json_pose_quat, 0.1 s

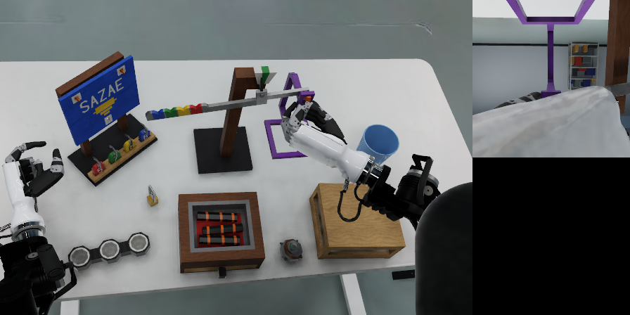R 510 -44 203, 94 8 -33, -9 100 0, 25, tips -45 122 184, -47 169 202, -49 123 148, -68 130 137, -88 137 128. L 484 424 86, 83 -50 26, 53 84 -8, 23, tips 36 114 189, 39 174 200, 43 125 148, 65 130 140, 85 134 133. Camera 21 201 850, 50 -15 -86, -7 -99 13
{"right": {"position": [0.510, -0.044, 0.203], "rotation": [0.579, -0.037, 0.814, 0.024], "gripper": 0.025, "thumb": [-0.045, 0.122, 0.184], "index": [-0.047, 0.169, 0.202], "middle": [-0.049, 0.123, 0.148], "ring": [-0.068, 0.130, 0.137], "little": [-0.088, 0.137, 0.128]}, "left": {"position": [0.484, 0.424, 0.086], "rotation": [0.756, 0.137, 0.591, -0.245], "gripper": 0.023, "thumb": [0.036, 0.114, 0.189], "index": [0.039, 0.174, 0.200], "middle": [0.043, 0.125, 0.148], "ring": [0.065, 0.130, 0.140], "little": [0.085, 0.134, 0.133]}}

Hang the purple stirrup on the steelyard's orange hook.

{"right": {"position": [0.510, -0.043, 0.202], "rotation": [0.575, -0.037, 0.817, 0.024], "gripper": 0.047, "thumb": [-0.045, 0.118, 0.185], "index": [-0.046, 0.177, 0.203]}, "left": {"rotation": [0.756, 0.136, 0.591, -0.246], "gripper": 0.029}}
